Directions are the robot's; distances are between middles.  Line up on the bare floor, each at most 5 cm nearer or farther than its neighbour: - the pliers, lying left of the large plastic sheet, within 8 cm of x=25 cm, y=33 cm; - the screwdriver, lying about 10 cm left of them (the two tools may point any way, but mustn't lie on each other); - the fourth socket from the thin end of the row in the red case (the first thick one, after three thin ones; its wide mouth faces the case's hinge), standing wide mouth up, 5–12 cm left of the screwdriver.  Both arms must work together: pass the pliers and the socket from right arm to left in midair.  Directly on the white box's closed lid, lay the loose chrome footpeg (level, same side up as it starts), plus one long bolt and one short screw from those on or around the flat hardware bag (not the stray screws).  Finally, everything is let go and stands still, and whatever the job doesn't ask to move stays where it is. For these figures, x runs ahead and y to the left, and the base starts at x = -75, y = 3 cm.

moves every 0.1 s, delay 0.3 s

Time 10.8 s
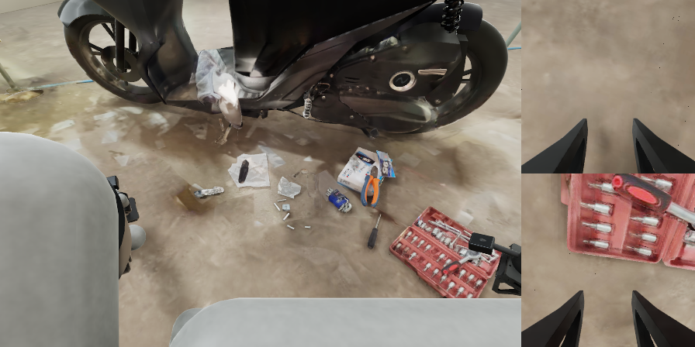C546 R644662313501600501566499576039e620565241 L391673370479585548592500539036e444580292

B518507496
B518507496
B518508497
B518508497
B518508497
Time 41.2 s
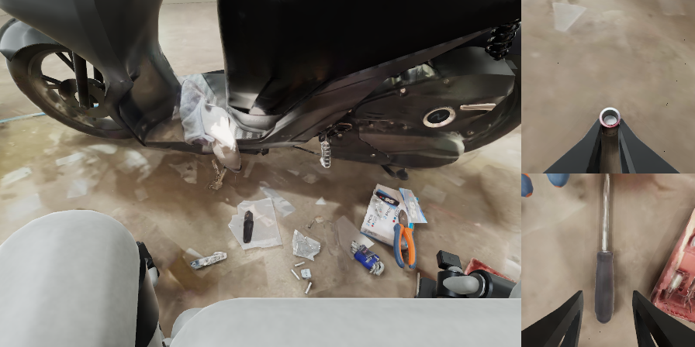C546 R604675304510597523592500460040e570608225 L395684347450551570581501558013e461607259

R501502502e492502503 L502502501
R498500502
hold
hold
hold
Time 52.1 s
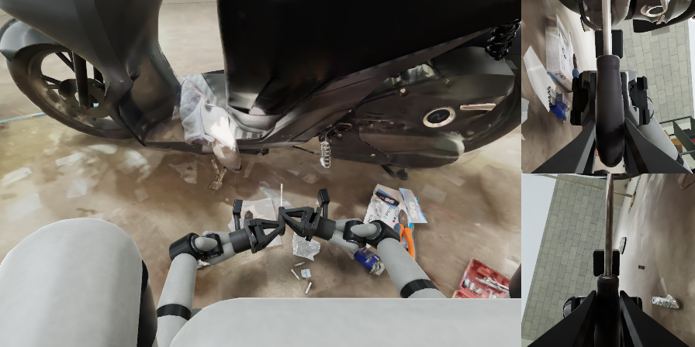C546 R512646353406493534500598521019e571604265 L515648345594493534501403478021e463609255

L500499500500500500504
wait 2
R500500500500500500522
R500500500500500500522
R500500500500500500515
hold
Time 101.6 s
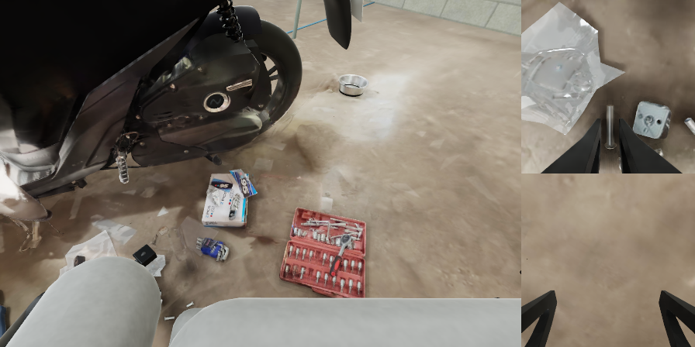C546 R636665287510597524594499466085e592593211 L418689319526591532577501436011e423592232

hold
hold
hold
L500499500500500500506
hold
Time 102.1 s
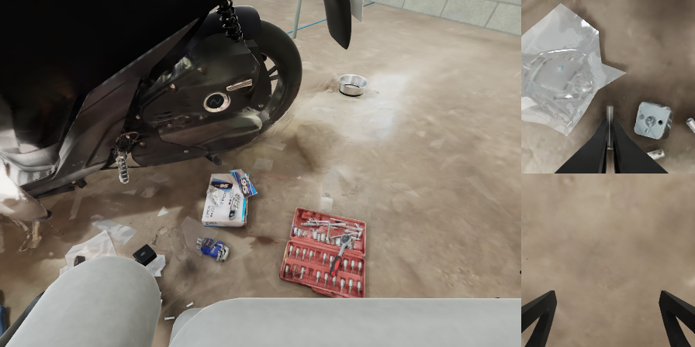C546 R636665287510597524594499466085e592593211 L417689319526591532577501436004e423592231

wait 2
L500492500
L500484499
L496474495
L494469490
L508471501498500499500
L525476515498499498500
L533483528499499498500
L526488534
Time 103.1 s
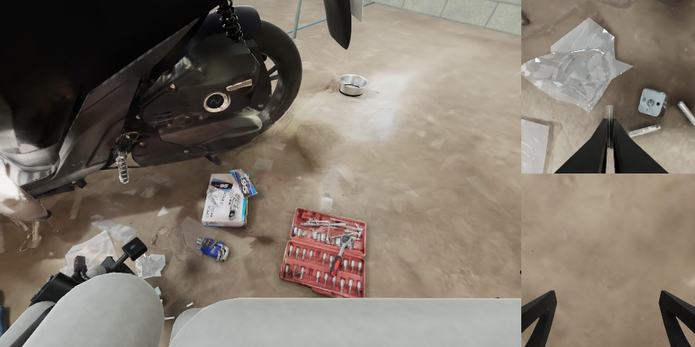C546 R636665287510597524594499466085e592593211 L414677318522592533578503437004e421589228

L524493534501498500500
L513493523
L513493524
L516496526501498501500
L524496532501497500500
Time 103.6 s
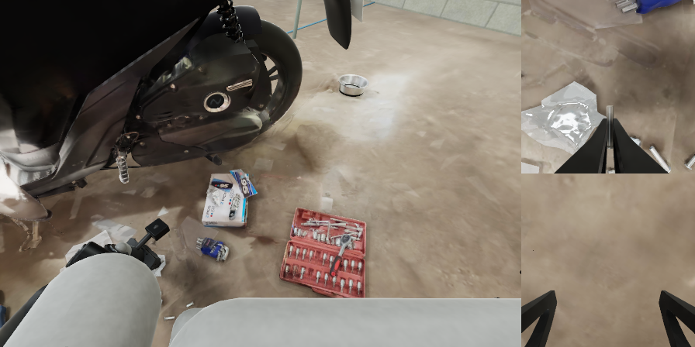C546 R636665287510597524594499466085e592593211 L430672331526591532579499438004e421590236

L512494524
L512494523
L516497525501498501500
L525497530
L515494524501498500500
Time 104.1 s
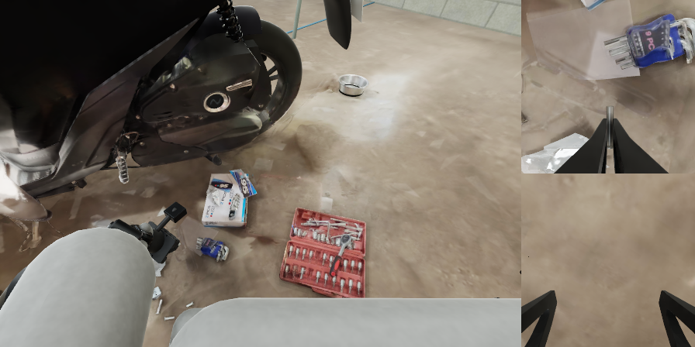C546 R636665287510597524594499466085e592593211 L437671340523592533581501441004e425593245

L512494524
L516497526500497501500
L525497531
L518495523
L514495522501498500500
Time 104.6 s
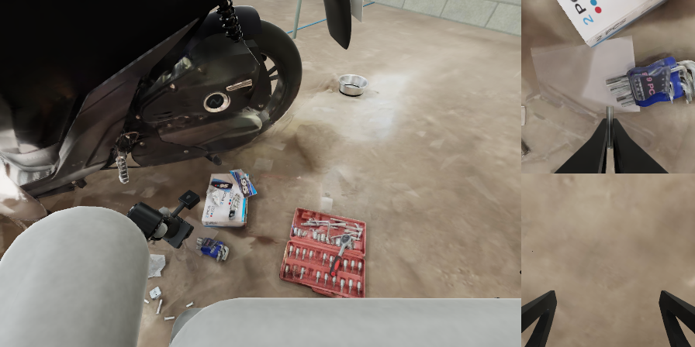C546 R636665287510597524594499466085e592593211 L448671352522592533583500444004e430595257

L516497524
L526497529500498500500
L520494523
L515497523501498500500
L513503521
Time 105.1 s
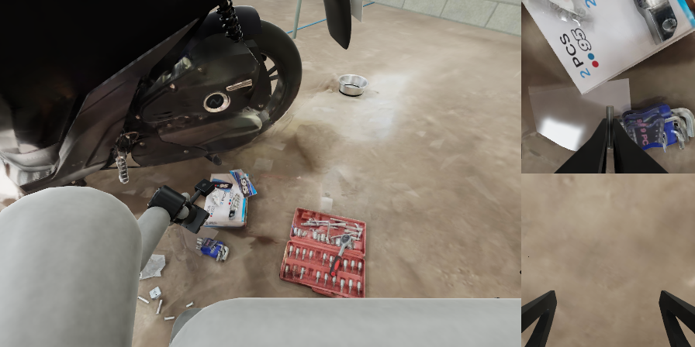C546 R636665287510597524594499466085e592593211 L457670362522592533584499446004e438596266

L519504521
L518498519502500499500
L509502515
L505509509
L503511506
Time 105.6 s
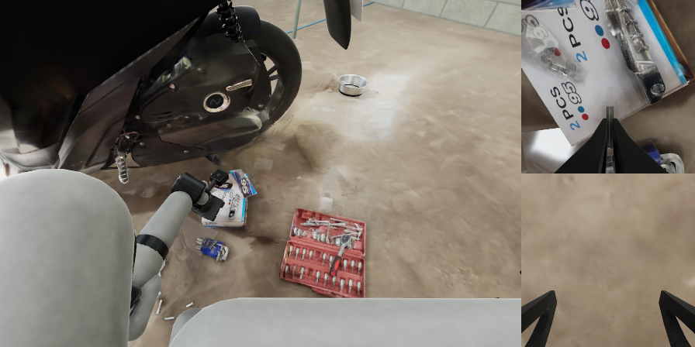C546 R636665287510597524594499466085e592593211 L464671372522592534585499448005e446596276

L503508505
L501503507
L500503506
L499505504
L499506502
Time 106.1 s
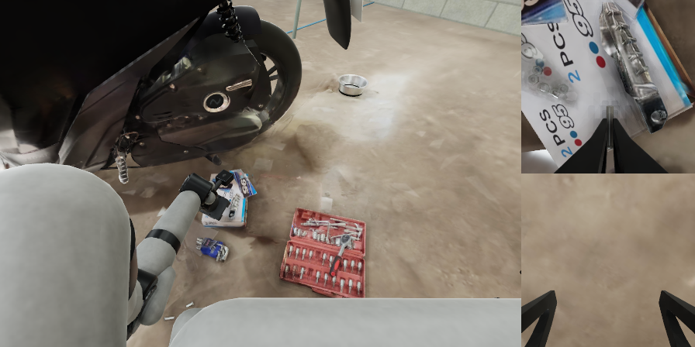C546 R636665287510597524594499466085e592593211 L466676374522592534585499448005e450596279

L500505502
L500502503
L499499503
L498498503
L499498502
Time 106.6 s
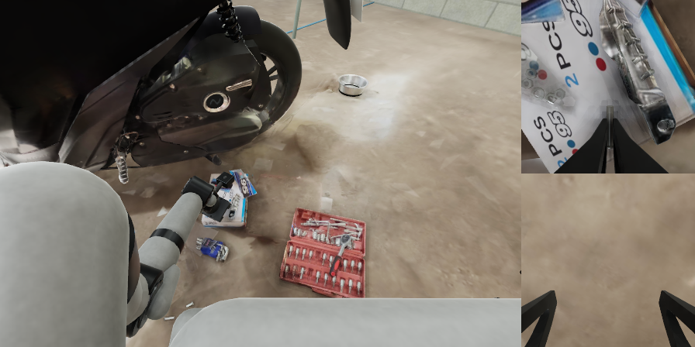C546 R636665287510597524594499466085e592593211 L466679374522592534585499448005e452595281

L499499502
L499499502
L499499502
hold
hold
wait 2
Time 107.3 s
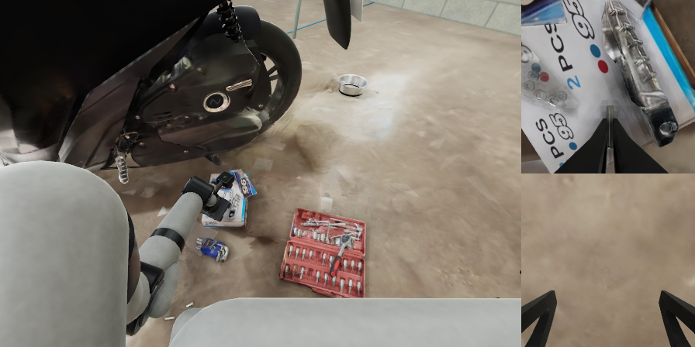C546 R636665287510597524594499466085e592593211 L466678375521591534585500448005e452595281

L500499500500500500514
L500499500500500500512
L500499500500500500508
hold
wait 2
L498491497
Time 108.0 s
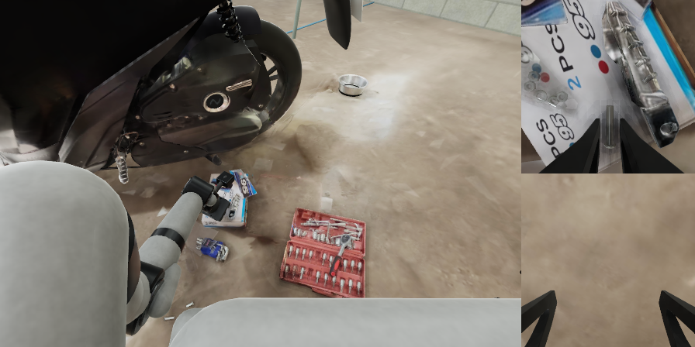C546 R636665287510597524594499466085e592593211 L466678375521591534585500448015e451595280

L496484494
L493478488
L493479482499502500500
L492492468498505500500
L491501460497508499500
L490507455497509499500
L491508455497509499500
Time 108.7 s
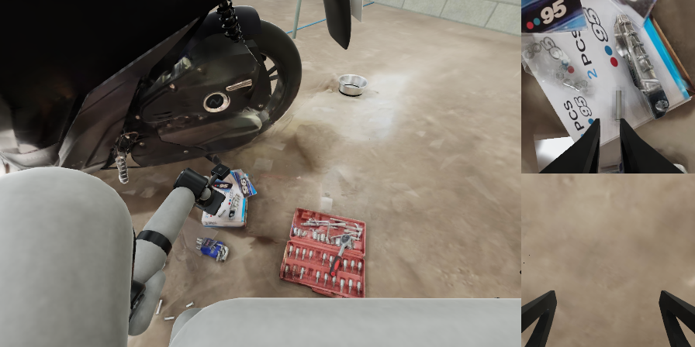C546 R636665287510597524594499466085e592593211 L462667372520591538584504447015e443596273

L493506457498510499500
L492506458498510499500
L494504472498506499500
L495505471498506499500
L497503466499508498500
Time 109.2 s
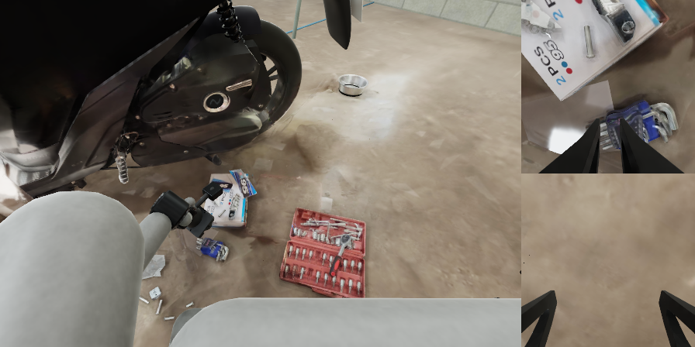C546 R636665287510597524594499466085e592593211 L457669353525591533575503434015e431595259

L492503459498510499500
L494507467496506499500
L497505469497506499500
L498502466499508498500
L493503459499510499500
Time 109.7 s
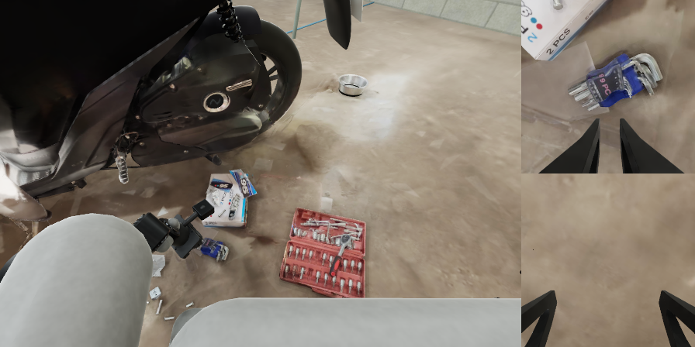C546 R636665287510597524594499466085e592593211 L452671339527592528568503427015e423591247

L496508467496507499500
L499507467496507499500
L497502466498508498500
L492504457498510499500
L498507466497506499500e488480491
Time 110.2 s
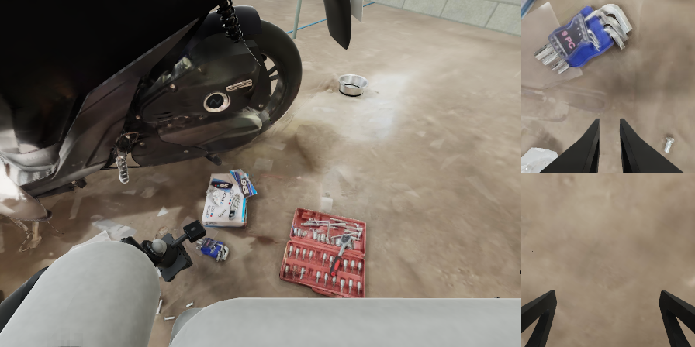C546 R636665287510597524594499466085e592593211 L449671327531591526559503419015e416584238

L500508467497506499500e488480495
L498505470499508499500
L494506468499508500500
L501509468497506499500
L506512479497503499500
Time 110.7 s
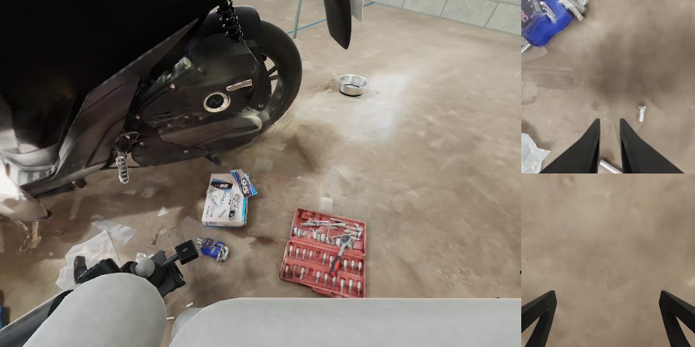C546 R636665287510597524594499466085e592593211 L445672314534591523549504413015e411577233

L508513490e498497510
L505510498500501500500e499499512
L498506506
L500504505
L503507499500501499500
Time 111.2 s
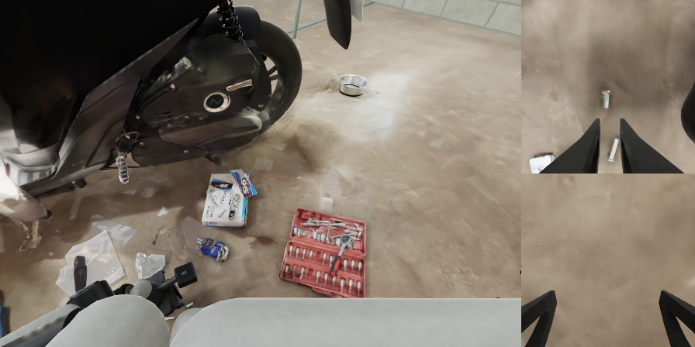C546 R636665287510597524594499466085e592593211 L447678304537592517544499410015e410574232

L503508497e502502504
L503509495e502503504
L502503501
L500501502
hold
